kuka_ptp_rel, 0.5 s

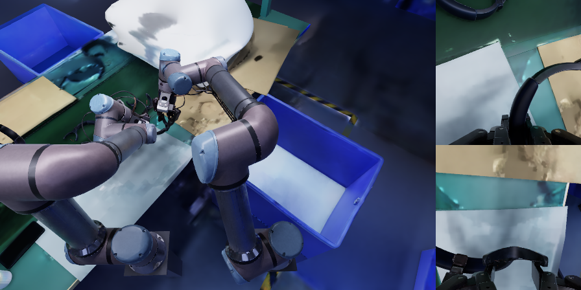R joints 112 -59 73 -93 -73 -122, 520 196 173, -28 21 -94, -59 -81 -1, 50. L joints 89 -80 124 -154 -104 -214, 540 304 107, 31 -25 -92, 46 -81 38, 21. Camera -146 -21 1048, 52 -2 -85, -3 -100 0

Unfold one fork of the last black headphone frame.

R: PTP_REL {A1 -5.40, A2 8.01, A3 -9.18, A4 17.69, A5 11.86, A6 -11.92}
L: GRIP(0.0)
